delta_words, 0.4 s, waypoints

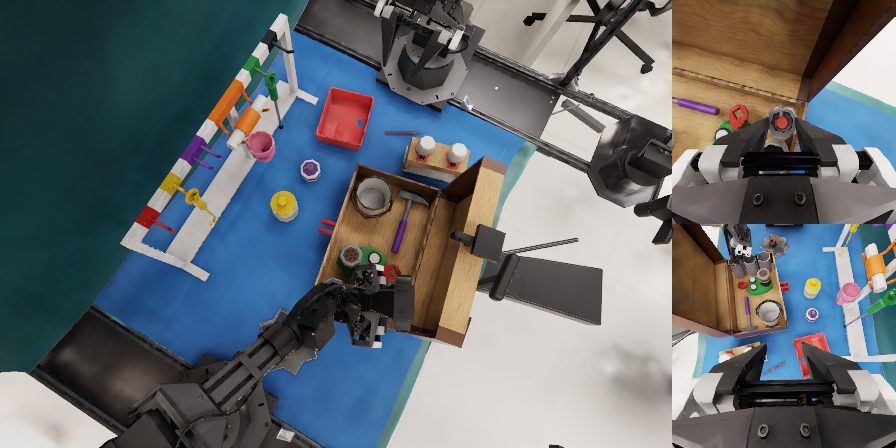R 119 611 455, -34 71 -62, -88 -1 48, 49. L 106 802 35, 57 82 -3, -5 0 -100, 35. Camera 891, 0 97 25, 100 0 0

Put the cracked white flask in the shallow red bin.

R right 0 tipaway 0 open 1 L right 2 down 2 tipaway 0 close 2
